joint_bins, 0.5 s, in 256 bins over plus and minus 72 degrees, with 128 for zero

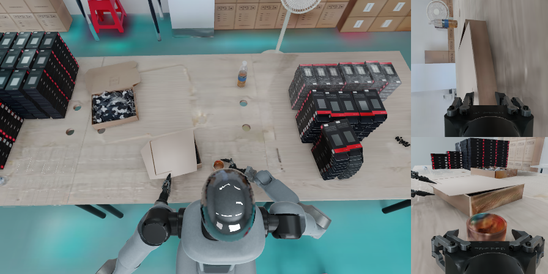R joints -59 52 -16 83 24 11 -30, 418 -13 22, 41 86 -31, 90 -43 1, 101. L joints 114 -53 -19 -105 60 14 -20, 349 269 42, 94 -16 -30, -30 6 -95, 43. Camera -149 49 1437, 48 0 -88, -1 -100 -1

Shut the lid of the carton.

121 118 135 140 132 125 126 254 143 130 124 123 128 129 120 105
